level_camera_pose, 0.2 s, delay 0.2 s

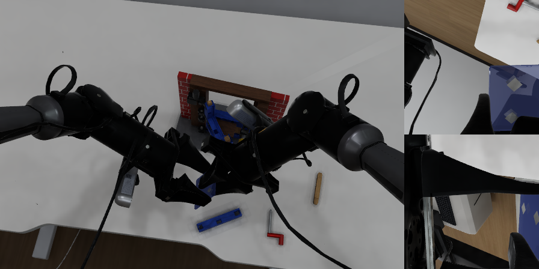R 17 690 210, -62 76 -17, 77 56 -32, 19. L -1 698 213, 77 56 -31, 4 45 89, 66. Camera 886, 0 92 40, 100 0 0
R504672302438576483577556468019 L500674303577556469504545589066

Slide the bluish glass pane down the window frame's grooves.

R504673302438576483577556468000 L500674303577556469504545589054
